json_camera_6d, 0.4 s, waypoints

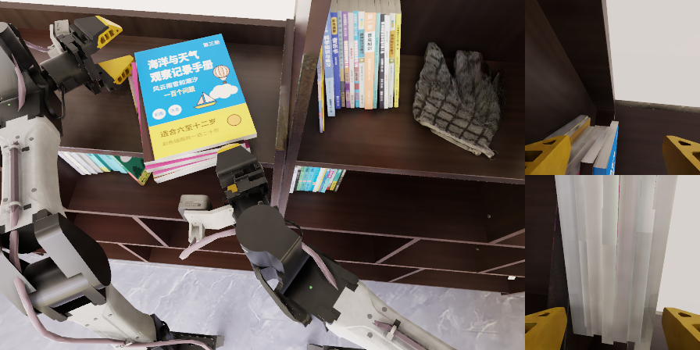R -51 -19 537, -37 -77 53, -8 -54 -84, 61. L -260 -237 604, 71 -58 39, 4 -52 -85, 60. Camera 904, 0 -43 -90
{"right": {"position": [-0.051, -0.019, 0.537], "rotation": [-0.925, 0.353, -0.140, -0.078, -0.538, -0.839], "gripper": 0.061}, "left": {"position": [-0.260, -0.237, 0.604], "rotation": [-0.700, -0.623, 0.350, 0.039, -0.522, -0.852], "gripper": 0.060}}

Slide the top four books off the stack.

{"right": {"position": [-0.048, -0.030, 0.526], "rotation": [-0.930, 0.337, -0.150, -0.053, -0.524, -0.850], "gripper": 0.060}, "left": {"position": [-0.262, -0.245, 0.597], "rotation": [-0.711, -0.621, 0.330, 0.046, -0.509, -0.859], "gripper": 0.060}}
